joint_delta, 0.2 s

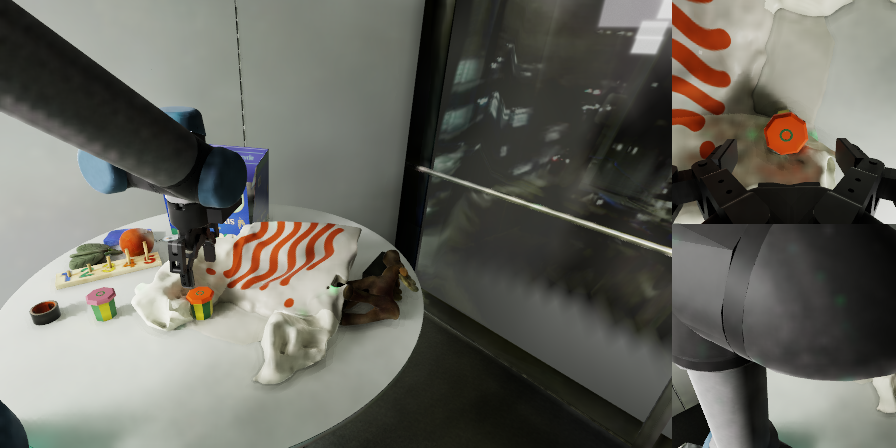R joints -182 -88 126 -128 -90 74, 427 120 111, 0 0 -100, -97 -25 0, 85. Camera -43 -342 518, 84 33 -44, 38 -92 4

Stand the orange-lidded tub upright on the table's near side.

R500500503501500500500
